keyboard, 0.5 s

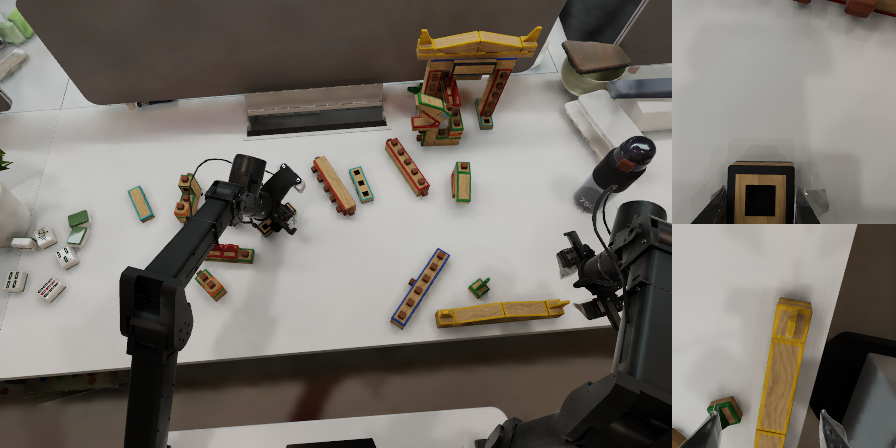R 415 762 252, 2 100 7, 25 7 -97, 49. L -137 883 487, 36 86 35, 68 1 -74, 31. Camera 903, -2 89 46, 100 2 0

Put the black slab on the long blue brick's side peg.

R> a64 r13 s6 i12 q8 l14 L> d30 r40 s32 k1 q10 l18 x11
